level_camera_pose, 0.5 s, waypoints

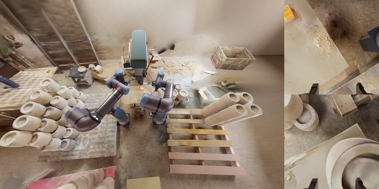R 216 1070 722, 0 100 0, -49 0 -87, 61. L -216 938 612, 0 100 0, -47 0 -88, 61. Camera 1534, 0 86 51, 100 0 0
R554767431500600500451500413061 L446734403500600500453500412061

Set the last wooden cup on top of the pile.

R556772430500600500451500413060 L446734403500600500453500412060
